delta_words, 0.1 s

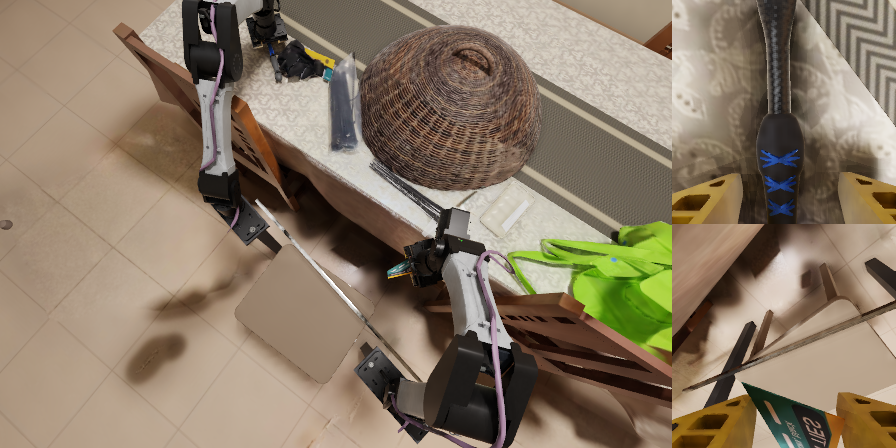R 193 794 93, -17 98 4, 24 8 -97, 41. L -204 796 782, -10 93 34, 96 0 28, 49. Camera 809, 0 97 24, 100 0 0

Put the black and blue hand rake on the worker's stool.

R left 28 down 18 near 9 tipaway 3 ccw 9 tipleft 1 close 4 L left 3 down 1 away 2 tipaway 0 close 1
